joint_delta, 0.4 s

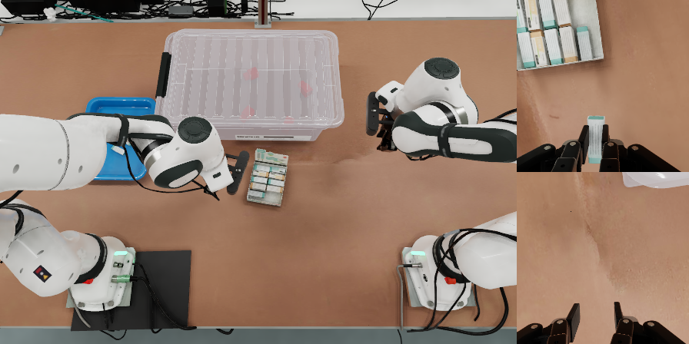R joints 26 -16 -1 -157 1 141 -57, 347 -360 152, 0 0 -100, 99 -13 0, 42. L joints -42 -2 -19 -150 -2 149 51, 227 152 113, 0 -3 -100, -95 32 -1, 18. Camera -82 21 1040, 35 1 -94, 0 -100 -1

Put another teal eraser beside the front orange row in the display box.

R500500500500500500500499 L466602485620580458359482
